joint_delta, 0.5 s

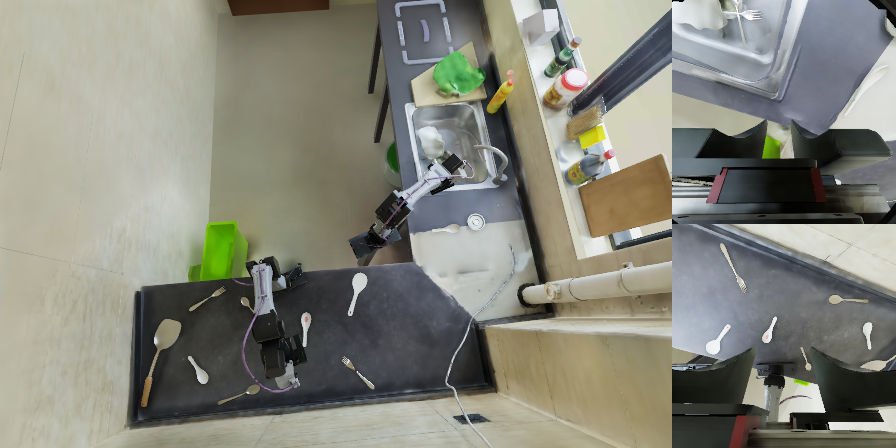R joints -12 85 111 -87 -5 -9, 273 -277 324, 50 -2 -87, -3 -100 0, 87. L joints 106 90 74 -55 2 19, -93 537 141, -6 33 -94, 100 -4 -8, 37. Camera 242 -78 1632, -23 11 -97, 42 91 0

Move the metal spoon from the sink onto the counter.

L562582492596518561501
